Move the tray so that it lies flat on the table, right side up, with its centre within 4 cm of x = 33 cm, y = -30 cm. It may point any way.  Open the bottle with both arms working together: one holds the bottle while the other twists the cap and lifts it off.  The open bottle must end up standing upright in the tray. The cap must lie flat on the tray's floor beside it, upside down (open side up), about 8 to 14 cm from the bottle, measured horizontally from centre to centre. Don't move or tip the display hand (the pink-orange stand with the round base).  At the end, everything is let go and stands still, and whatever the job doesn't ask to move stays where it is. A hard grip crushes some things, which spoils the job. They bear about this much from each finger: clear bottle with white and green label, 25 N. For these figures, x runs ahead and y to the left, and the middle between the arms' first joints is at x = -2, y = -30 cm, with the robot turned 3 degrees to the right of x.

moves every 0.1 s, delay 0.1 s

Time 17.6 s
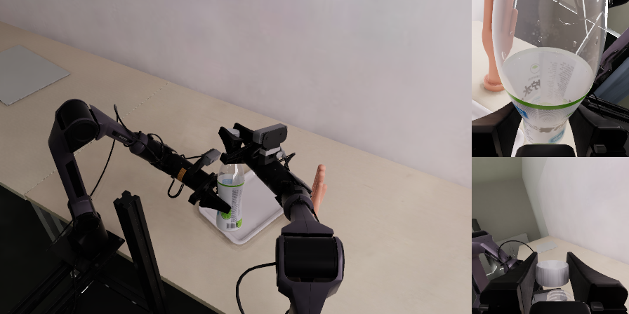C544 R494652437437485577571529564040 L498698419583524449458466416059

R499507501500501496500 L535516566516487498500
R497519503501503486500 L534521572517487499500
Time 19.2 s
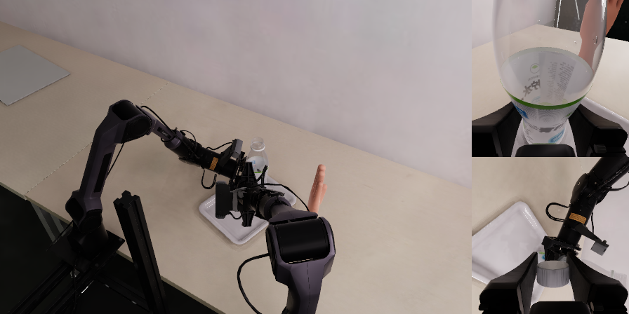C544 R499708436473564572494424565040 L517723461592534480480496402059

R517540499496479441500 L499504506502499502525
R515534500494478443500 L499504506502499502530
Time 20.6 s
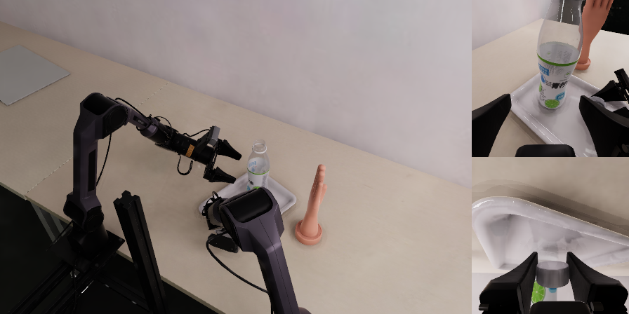C544 R501739440526575561408501538040 L499717468590541483483498402099

R498502500 L498495495
R498500499501499499514 L498495495
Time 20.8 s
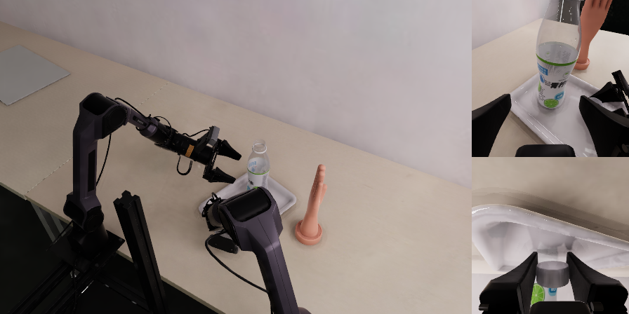C544 R501740440526575561408501538040 L498717467590541483483498402099

R498499499501499499508 L499495495
R499499499501499499511 L499496496
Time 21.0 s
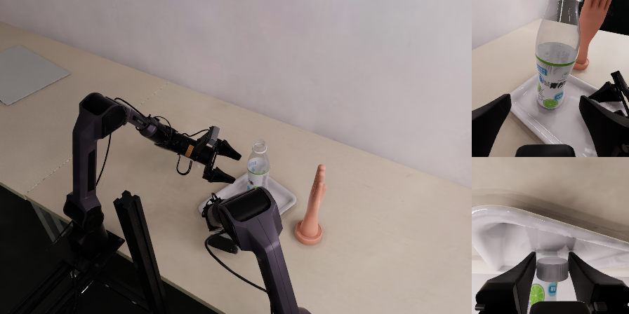C544 R501740440526574561408501538047 L498716467590540483482497402099

R500500498500499499506 L499497498
R500498497
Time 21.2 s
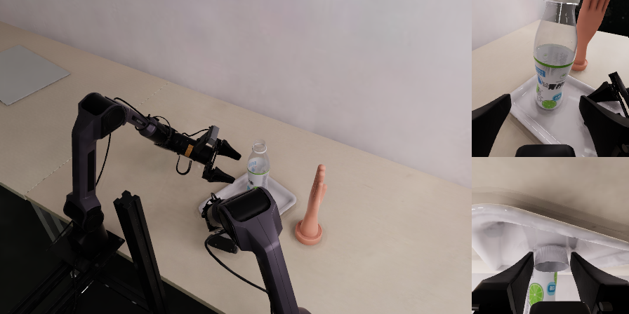C544 R500740440526574562407501538053 L498715466590540482482497402099

R501496497
R500486495
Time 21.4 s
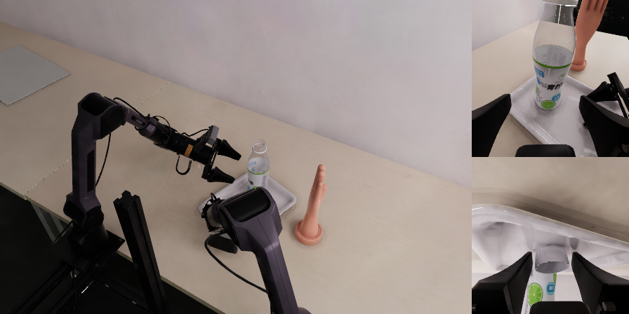C544 R500740440526574562407501537055 L498715466590540482481497402099

R500476494
R497468487
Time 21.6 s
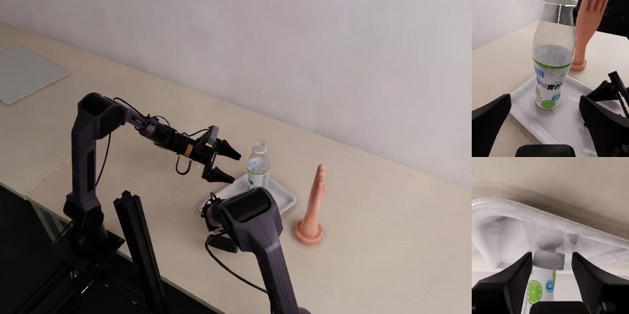C544 R500738440526574562407501537055 L498715466590540482481497402099

R495465482
R493467478
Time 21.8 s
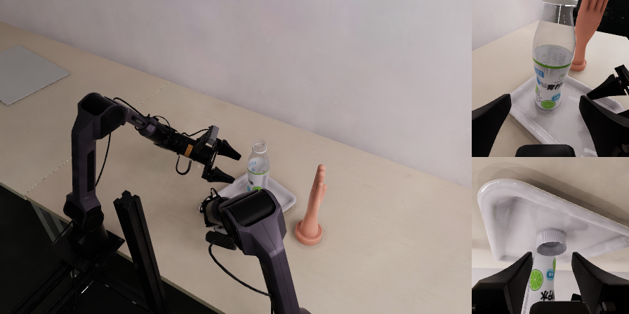C544 R499732439526574563407501537055 L498715466590540482481497402099

R493469477
R496480482
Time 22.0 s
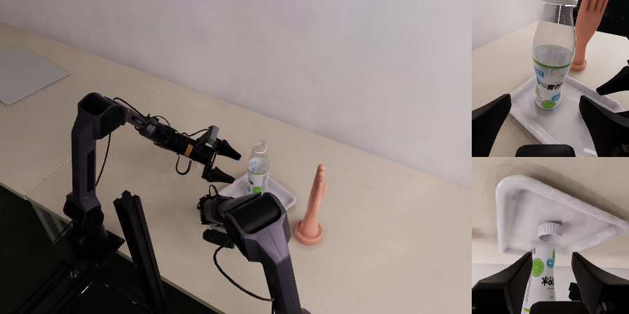C544 R498727436526573563407501537055 L498715466590540482481497402099

R499490489
R502497494
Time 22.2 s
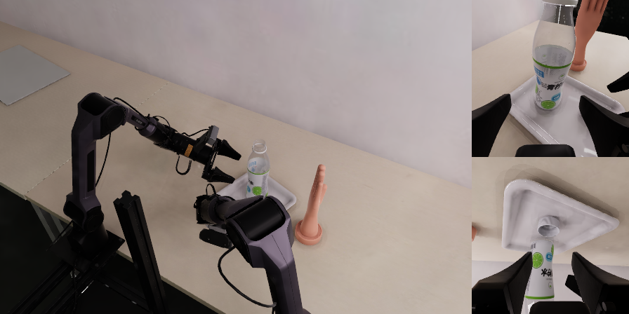C544 R496723433526573563407501537055 L498715466590540482481497402099

R502500496
R501499496
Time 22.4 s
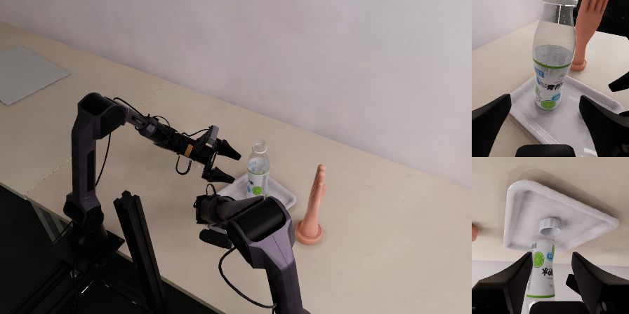C544 R497723433526573563407501537055 L498715466590540482481497402099

R501499497
R501499498
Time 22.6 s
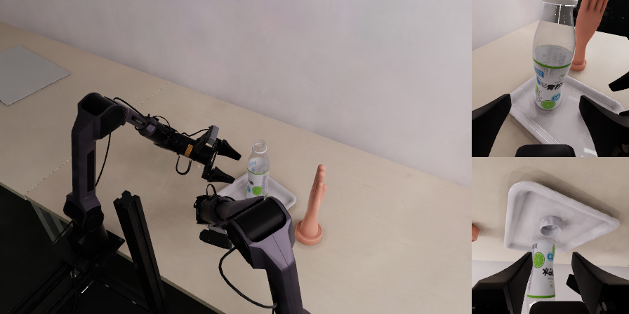C544 R497723433526574562407502537055 L498715466590540482481497402099

hold
hold
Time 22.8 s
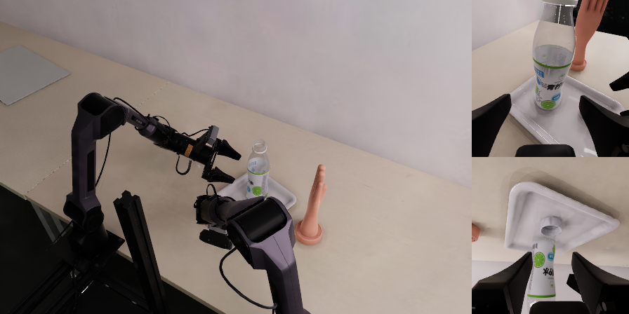C544 R497723432526574562407501537055 L498715466590540482481497402099

hold
hold
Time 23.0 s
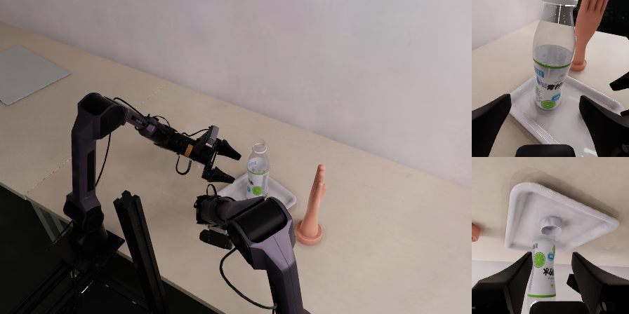C544 R497723432526574562407501537055 L498715466590540482481497402099

hold
hold
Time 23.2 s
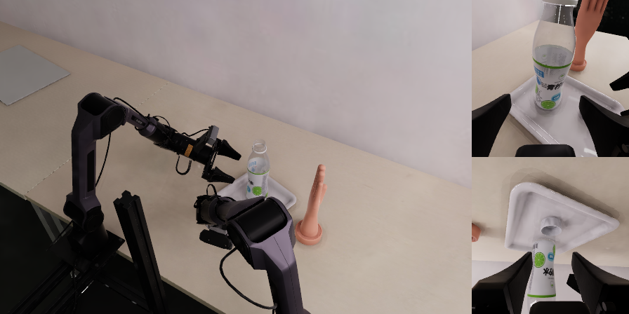C544 R497723432526574562407501537055 L498715466590540482481497402099

hold
hold
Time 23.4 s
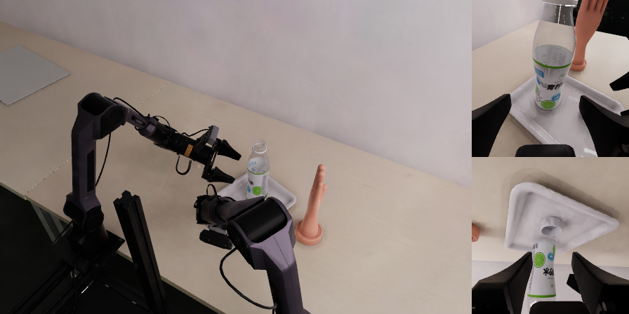C544 R497723432526574562407501537055 L498715466590540482481497402099

hold
hold
